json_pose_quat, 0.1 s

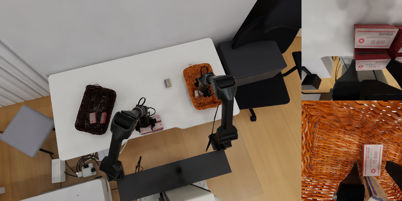R 332 -347 40, -1 -16 -99, -95 -30 6, 61. L 184 81 51, -31 1 -95, -1 -100 -1, 68. Camera -56 113 1428, 28 -8 -96, -26 -97 0
{"right": {"position": [0.332, -0.347, 0.040], "rotation": [0.066, 0.806, -0.586, 0.043], "gripper": 0.061}, "left": {"position": [0.184, 0.081, 0.051], "rotation": [0.006, -0.988, 0.004, 0.156], "gripper": 0.068}}

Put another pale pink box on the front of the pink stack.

{"right": {"position": [0.329, -0.347, 0.036], "rotation": [0.068, 0.801, -0.594, 0.039], "gripper": 0.062}, "left": {"gripper": 0.027}}
